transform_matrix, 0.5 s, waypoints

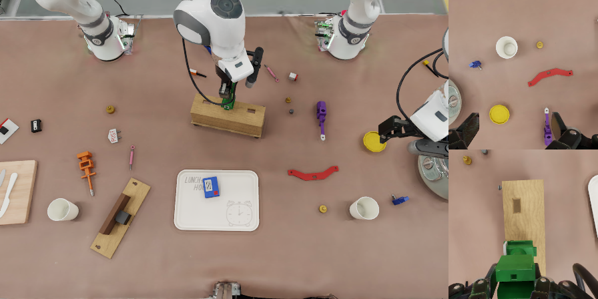R 354 12 229, 0 0 -100, 97 -22 0, 41. L 598 446 380, 4 1 -100, -16 -99 -2, 84. Camera 852 20 1050, -33 -2 -94, -1 100 -2
right matrix: 0.222 0.975 0.001 0.354 0.975 -0.222 -0.001 0.012 0.000 0.001 -1.000 0.229; gripper: 0.041
left matrix: 0.987 -0.156 0.036 0.598 -0.157 -0.988 0.014 0.446 0.033 -0.019 -0.999 0.380; gripper: 0.084

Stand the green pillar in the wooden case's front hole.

right matrix: 0.237 0.971 0.003 0.358 0.971 -0.237 -0.003 0.018 -0.002 0.003 -1.000 0.217; gripper: 0.002
